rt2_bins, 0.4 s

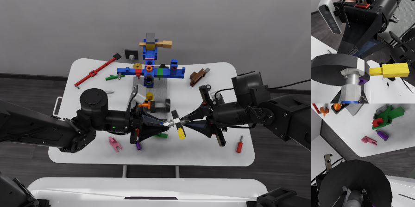R 226 -98 191, 11 78 -62, -67 -40 -63, 14. L 208 -36 199, -2 -99 -11, -80 -5 59, 20. Camera 0 -1 700, 48 -2 -88, 1 -100 3

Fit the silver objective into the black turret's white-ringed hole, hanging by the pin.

0 128 128 128 128 129 128 255 130 123 130 128 128 128 255
